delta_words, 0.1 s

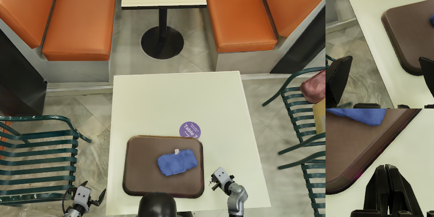R 261 1100 150, -43 75 50, 79 3 62, 0. L -272 976 88, 30 57 77, 93 0 -37, 82. Camera 1173, 1 91 42, 100 -1 0

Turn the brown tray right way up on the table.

R left 1 down 4 away 5 tipaway 1 ccw 1 tipright 1
